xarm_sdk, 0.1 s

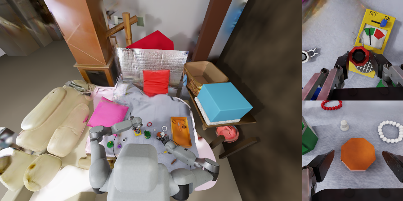R 506 -151 45, 67 23 -71, 33 -94 0, 87. L 544 150 90, 20 18 -96, 66 -75 0, 36. Camera -60 -49 1330, 65 2 -76, 5 -100 2
right.set_servo_cartesian([506.4, -151.4, 45.0, 179.7, -44.9, 19.4])
right.set_gripper_position(733)
left.set_servo_cartesian([544.0, 150.1, 90.1, -179.9, -15.4, 41.2])
left.set_gripper_position(302)

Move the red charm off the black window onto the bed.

right.set_servo_cartesian([506.3, -151.2, 44.9, 179.7, -44.8, 19.4])
right.set_gripper_position(741)
left.set_servo_cartesian([547.5, 174.2, 86.1, -179.8, -15.9, 26.3])
left.set_gripper_position(0)
